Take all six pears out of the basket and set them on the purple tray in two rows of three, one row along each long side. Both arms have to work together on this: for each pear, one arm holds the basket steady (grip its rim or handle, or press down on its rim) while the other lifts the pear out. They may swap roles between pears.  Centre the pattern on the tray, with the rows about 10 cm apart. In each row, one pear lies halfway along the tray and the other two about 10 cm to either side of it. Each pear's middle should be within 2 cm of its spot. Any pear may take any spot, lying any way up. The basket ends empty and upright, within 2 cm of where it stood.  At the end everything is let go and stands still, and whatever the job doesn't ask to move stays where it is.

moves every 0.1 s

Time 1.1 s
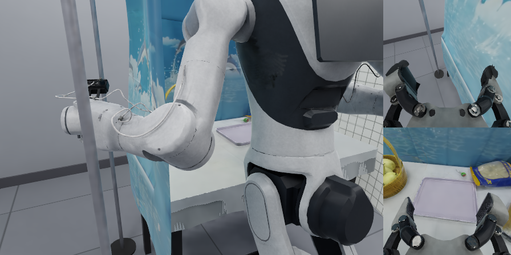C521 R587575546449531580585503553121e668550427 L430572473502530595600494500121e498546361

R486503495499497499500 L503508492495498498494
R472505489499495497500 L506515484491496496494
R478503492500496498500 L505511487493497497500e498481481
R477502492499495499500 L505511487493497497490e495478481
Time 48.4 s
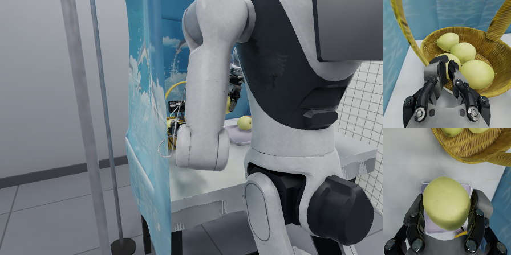C521 R538589536470595496455489588082e639524524 L481598520474518595596499527000e509562383

R535497513497506502490 L500503499
R522498508498503502490 L500503499
R520501511498505501490 L500503499
R524503515497507500490 L500503499
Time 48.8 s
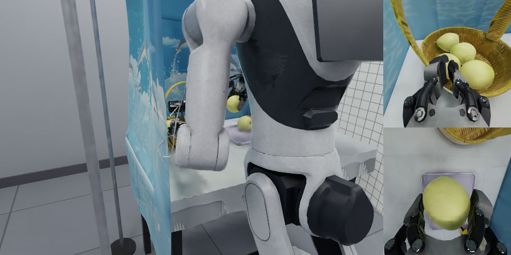C521 R549589541468594495461492592082e649523521 L481598520474518595596499527000e509562383

R531505521497510499490 L500503499
R519503513498506500490 L500503499
R517505515498507499490 L500503499
R520508520498509499490 L500503499
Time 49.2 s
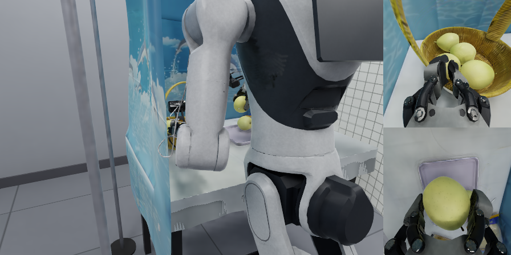C521 R558592547468595494471496596082e654523520 L481598520474518595596499527000e509562383

R526511527498512498490 L500503499
R517507517498508498490 L500503499
R515507517498508498490 L500503499
R519510522498510498490 L500503499
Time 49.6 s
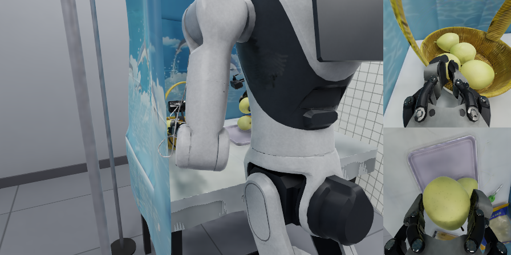C521 R565596555471596495484500599082e656522519 L481598520474518595596499527000e509562383

R524513527498512497490 L500503499
R516508517499508498490 L500503499
R515507517498508498490 L500503499
R519510522498510497490 L500503499
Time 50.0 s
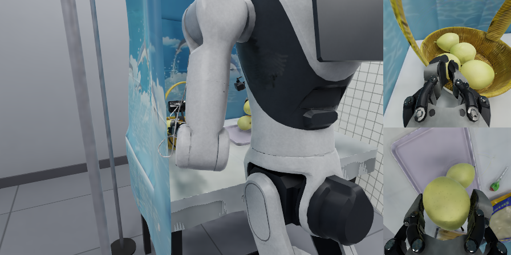C521 R573600564474596496497503600082e656523518 L481598520474518595596499527000e509562383

R524513527498512497490 L500503499
R514508516498507498490 L500503499
R514508516498507498490 L500503499
R517510521498509498490 L500503499
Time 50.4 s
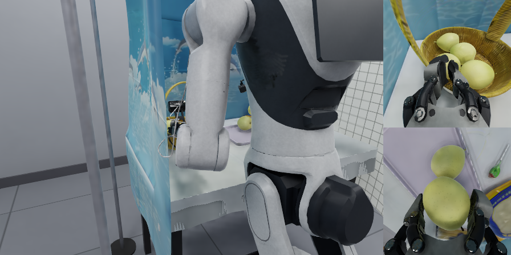C521 R581605572477597497510506599082e654523519 L481598520474518595596499527000e509562383

R523511526498512497490 L500503499
R518516521498510498490 L500503499
R512519516499507498490 L500503499
R508517510499504499490 L500503499
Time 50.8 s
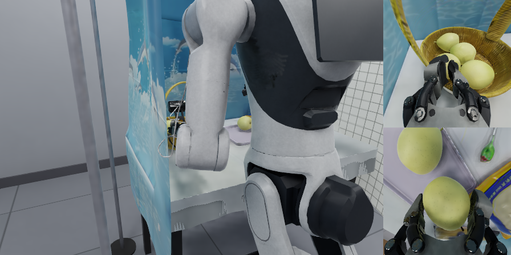C521 R588612580480598497523508597082e651525520 L481598520474518595596499527000e509562383

R503516504 L500503499
R500516501 L500503499
R499516499 L500503499
R499512499 L500503499
